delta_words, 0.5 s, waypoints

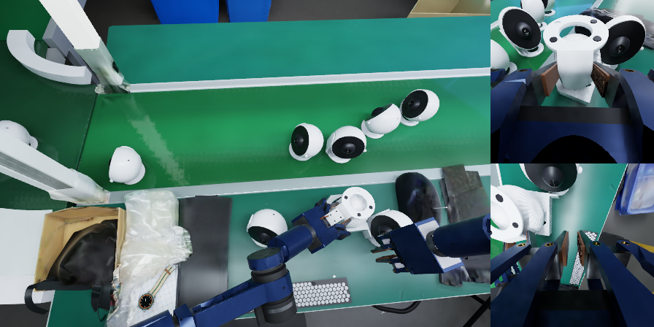R 318 598 35, -2 100 -4, 30 -3 -95, 12. L 264 661 142, 69 63 37, 49 -1 -87, 44. Camera 780, 1 92 40, 100 -1 0

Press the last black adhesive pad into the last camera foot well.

R right 4 up 1 near 15 tipaway 0 open 2 L right 0 close 5
